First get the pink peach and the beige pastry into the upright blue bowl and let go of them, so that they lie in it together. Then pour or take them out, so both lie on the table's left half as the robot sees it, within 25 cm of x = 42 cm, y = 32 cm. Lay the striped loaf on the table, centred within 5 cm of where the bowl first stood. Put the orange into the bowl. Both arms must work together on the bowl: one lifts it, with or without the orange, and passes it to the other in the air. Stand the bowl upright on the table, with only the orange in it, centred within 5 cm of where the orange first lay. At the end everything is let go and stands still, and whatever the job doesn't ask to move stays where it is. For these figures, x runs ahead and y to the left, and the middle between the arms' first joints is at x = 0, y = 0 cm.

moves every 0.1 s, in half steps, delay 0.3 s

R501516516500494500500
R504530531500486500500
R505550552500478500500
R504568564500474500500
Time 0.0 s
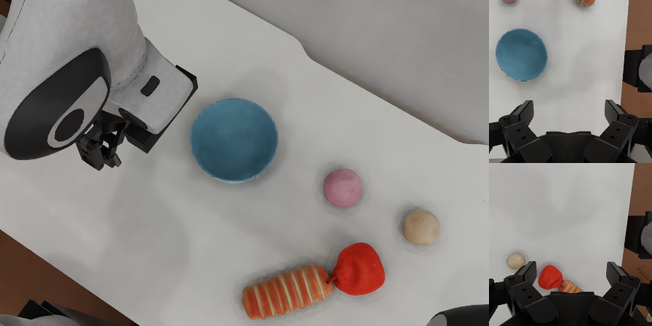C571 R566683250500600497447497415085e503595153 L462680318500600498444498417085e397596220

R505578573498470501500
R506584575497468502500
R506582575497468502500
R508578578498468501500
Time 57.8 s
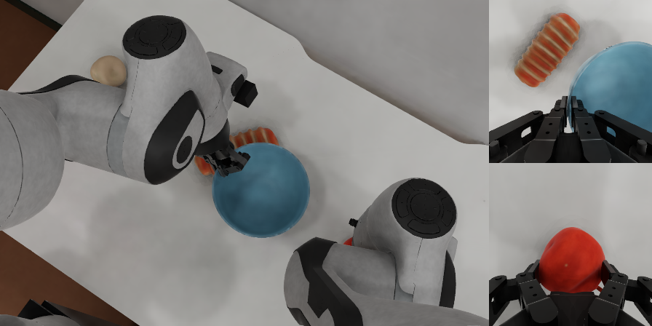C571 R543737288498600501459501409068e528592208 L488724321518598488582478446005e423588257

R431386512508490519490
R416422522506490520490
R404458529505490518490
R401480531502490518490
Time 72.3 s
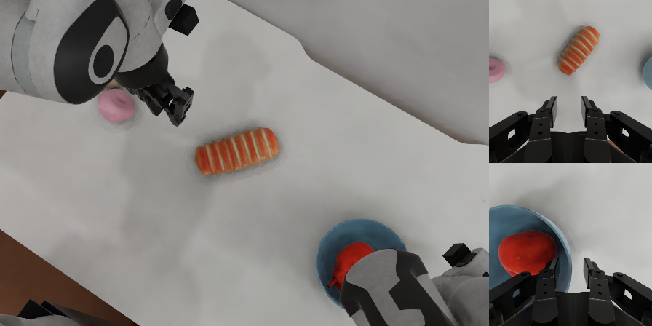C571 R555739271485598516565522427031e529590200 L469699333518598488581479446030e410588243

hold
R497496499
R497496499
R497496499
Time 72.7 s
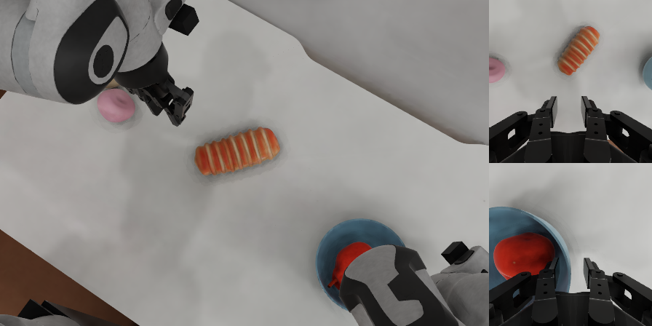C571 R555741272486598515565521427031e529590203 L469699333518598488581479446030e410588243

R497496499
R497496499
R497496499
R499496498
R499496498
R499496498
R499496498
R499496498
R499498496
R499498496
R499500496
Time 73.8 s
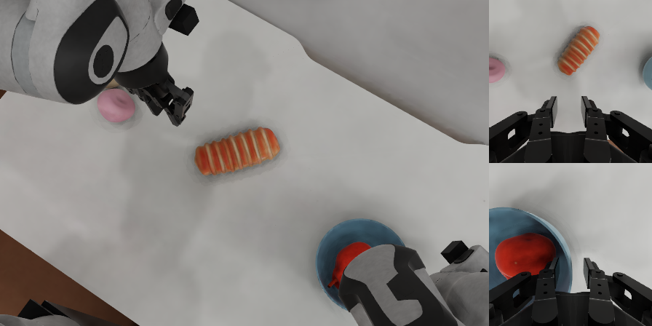C571 R555741272486598515565521427031e529590203 L469699333518598488581479446030e410588243

R498500494
R499500496
hold
hold
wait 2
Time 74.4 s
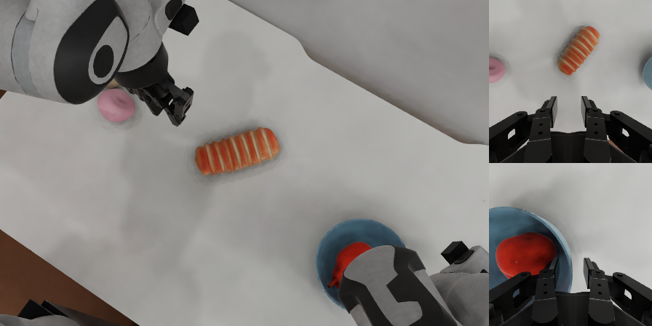C571 R555741272486598516565521427031e529590202 L469699333518598488581479446030e410588243

R506466494
R511432488
R522392479
R531362470
R536362464
R535374463
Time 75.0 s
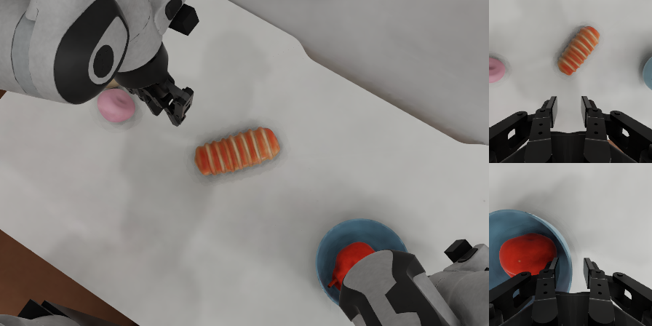C571 R556737272486598515565520427031e528589197 L469699333518598488581479446030e410588243

R522418469
R509458477
R501488483
R498504487494496502500
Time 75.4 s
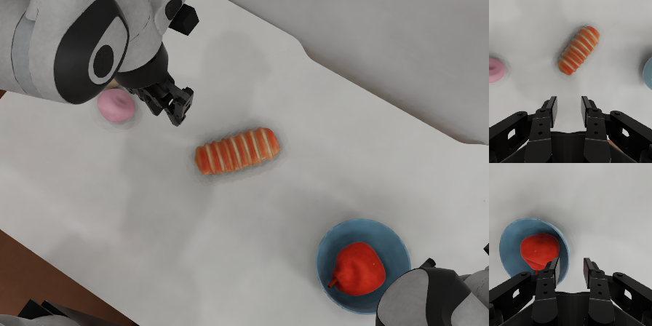C571 R562718269486598517564522427031e523587179 L469699333518598488581479446030e410588243

R500508488494496502500
R502506492
R503502498
hold
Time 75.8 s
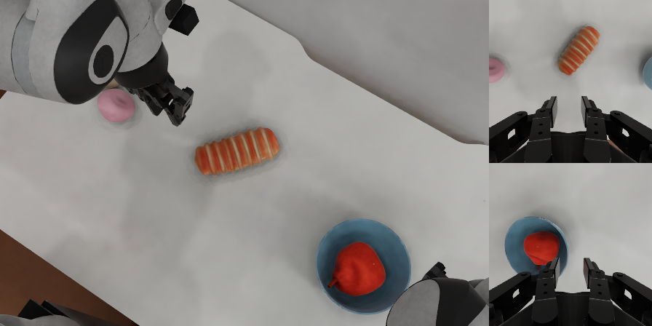C571 R562714267486598517565522427031e520588173 L469699333518598488581479446030e410588243

R499500506
R499500506
R499500506
R502500506
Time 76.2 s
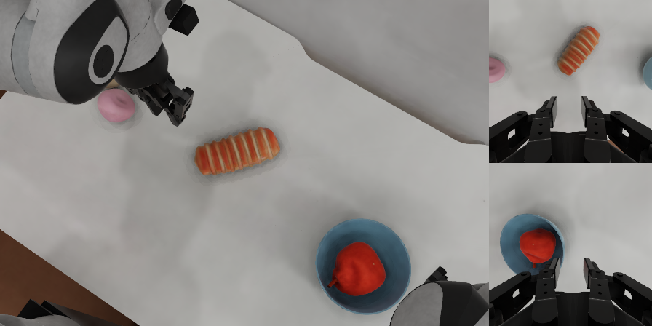C571 R562714266486598516565521427031e520588173 L469699333518598488581479446030e410588243

R503500505
R503500505
R502500503
hold
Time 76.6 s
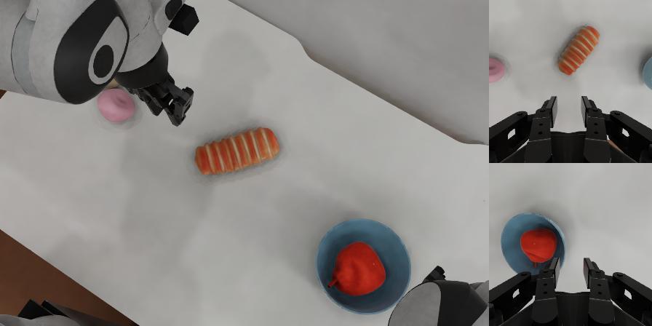C571 R562714266485598516565521427031e521588173 L469699333518598488581479446030e410588243

hold
hold
hold
hold
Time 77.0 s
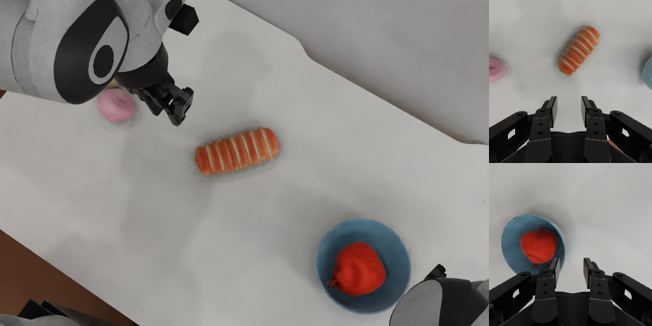C571 R562714267485598516565521427031e521588173 L469699333518598488581479446030e410588243

hold
hold
hold
hold
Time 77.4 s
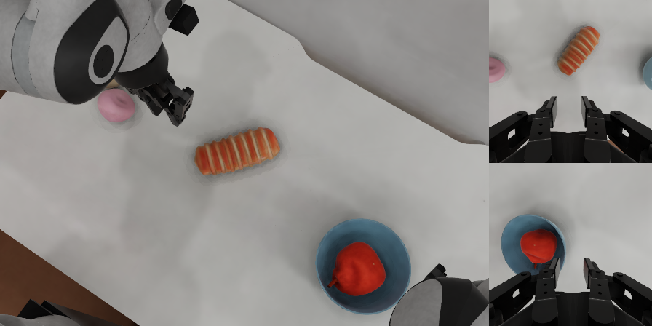C571 R562714267485598515565521427031e521588173 L469699333518598488581479446030e410588243

hold
hold
hold
hold
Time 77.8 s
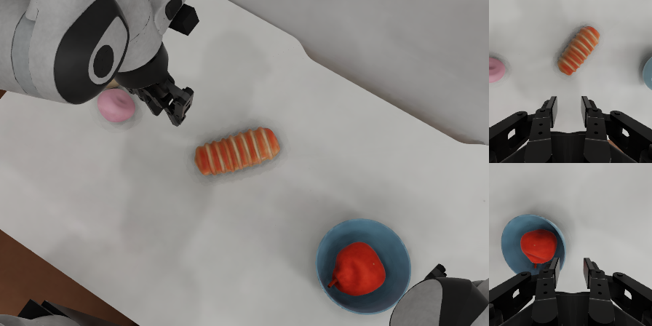C571 R562714267485598515565521427031e521588173 L469698333518598488581479446030e410588243

hold
hold
